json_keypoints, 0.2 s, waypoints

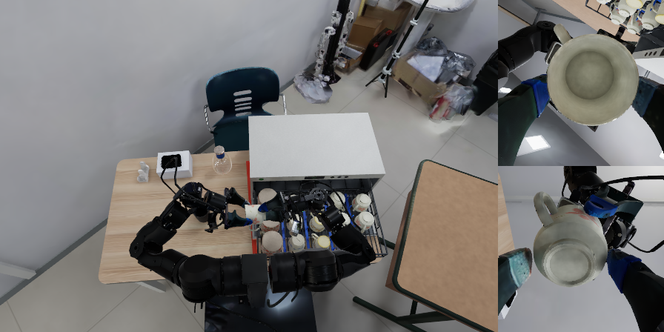R 199 -21 373, -19 98 2, -2 -3 100, 63. L 198 11 377, -19 -86 -48, 91 3 -41, 65. Camera -129 16 1263, 50 -2 -87, -7 -100 -2
{"right": {"points": [222.3, -139.0, 370.0, 200.2, -20.1, 331.2, 198.3, -22.4, 414.2]}, "left": {"points": [221.3, 113.2, 435.1, 237.2, 11.7, 359.7, 159.4, 9.3, 395.1]}}

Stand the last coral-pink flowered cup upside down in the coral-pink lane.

{"right": {"points": [222.3, -139.0, 370.0, 199.7, -20.7, 351.8, 198.8, -21.8, 393.6]}, "left": {"points": [221.3, 113.2, 435.1, 221.7, 11.2, 366.8, 175.0, 9.8, 388.0]}}
